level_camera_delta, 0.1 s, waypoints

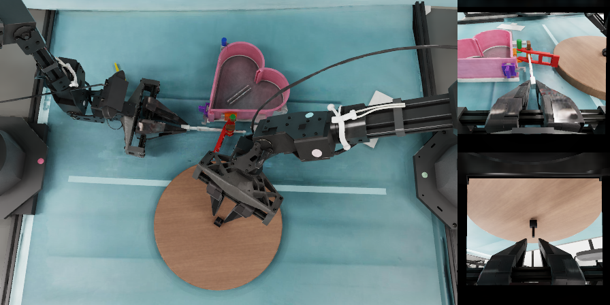R 21 739 97, -29 86 -42, 84 1 -54, 19. L -62 779 275, 98 15 -16, -16 3 -99, 7. Camera 815, 4 96 27, 100 -4 0

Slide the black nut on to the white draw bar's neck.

R500514497500499497499 L500500501500500500493
